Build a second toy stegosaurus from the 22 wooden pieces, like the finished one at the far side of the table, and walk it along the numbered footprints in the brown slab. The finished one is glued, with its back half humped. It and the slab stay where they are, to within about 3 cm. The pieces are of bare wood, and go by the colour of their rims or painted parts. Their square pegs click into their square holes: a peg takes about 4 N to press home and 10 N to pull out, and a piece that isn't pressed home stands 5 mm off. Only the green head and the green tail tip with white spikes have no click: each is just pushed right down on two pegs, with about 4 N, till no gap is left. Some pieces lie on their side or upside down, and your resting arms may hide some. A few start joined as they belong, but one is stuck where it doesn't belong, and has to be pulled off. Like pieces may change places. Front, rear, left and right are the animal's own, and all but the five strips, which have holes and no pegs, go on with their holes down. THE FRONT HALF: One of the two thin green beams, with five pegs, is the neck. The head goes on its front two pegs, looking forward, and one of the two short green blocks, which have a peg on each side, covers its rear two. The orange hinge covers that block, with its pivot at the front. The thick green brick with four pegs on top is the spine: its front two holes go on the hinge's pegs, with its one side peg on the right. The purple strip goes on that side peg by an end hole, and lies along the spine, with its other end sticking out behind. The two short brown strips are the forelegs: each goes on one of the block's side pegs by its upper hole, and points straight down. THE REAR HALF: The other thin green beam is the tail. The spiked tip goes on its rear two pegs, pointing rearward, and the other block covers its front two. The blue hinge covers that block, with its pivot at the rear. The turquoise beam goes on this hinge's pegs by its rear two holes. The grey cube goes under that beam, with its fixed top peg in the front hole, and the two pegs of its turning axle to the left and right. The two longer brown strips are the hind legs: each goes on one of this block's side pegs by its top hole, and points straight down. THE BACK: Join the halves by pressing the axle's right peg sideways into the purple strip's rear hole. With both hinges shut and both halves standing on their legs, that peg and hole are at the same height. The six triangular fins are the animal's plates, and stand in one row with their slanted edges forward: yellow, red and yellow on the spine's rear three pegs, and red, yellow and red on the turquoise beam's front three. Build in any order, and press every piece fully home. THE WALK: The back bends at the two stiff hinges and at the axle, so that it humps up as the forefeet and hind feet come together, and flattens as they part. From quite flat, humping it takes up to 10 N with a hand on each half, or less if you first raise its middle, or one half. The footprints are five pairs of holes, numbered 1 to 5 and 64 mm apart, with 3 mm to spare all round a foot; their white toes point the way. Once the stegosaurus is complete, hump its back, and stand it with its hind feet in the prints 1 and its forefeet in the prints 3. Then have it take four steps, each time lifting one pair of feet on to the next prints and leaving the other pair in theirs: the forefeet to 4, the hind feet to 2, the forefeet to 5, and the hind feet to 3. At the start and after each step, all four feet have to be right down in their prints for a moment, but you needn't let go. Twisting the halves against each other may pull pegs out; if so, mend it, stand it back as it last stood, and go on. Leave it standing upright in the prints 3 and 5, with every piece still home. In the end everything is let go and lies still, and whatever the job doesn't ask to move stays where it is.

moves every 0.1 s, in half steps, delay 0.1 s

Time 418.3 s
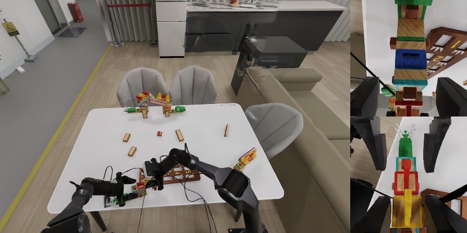C546 R464694325433571477467500595031 L451702319567571523467501594057

L512520505500502500500
L510520504
L506514502
L502510502
